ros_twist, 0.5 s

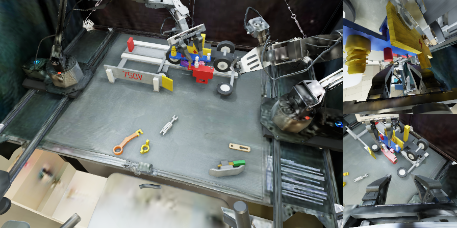R 54 -242 208, 50 50 -70, 71 -71 0, 58. L 116 -80 157, -43 -51 -74, 69 -71 9, 37. Camera -563 -161 708, 57 15 -81, 25 -97 -1

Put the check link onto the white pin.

right_twist: {linear: {x: 0.000, y: 0.000, z: 0.000}, angular: {x: 0.00, y: 0.00, z: 0.00}}
right_gripper: {position: 0.059}
left_twist: {linear: {x: 0.032, y: 0.032, z: 0.070}, angular: {x: -0.04, y: -0.03, z: 0.01}}
left_gripper: {position: 0.037}
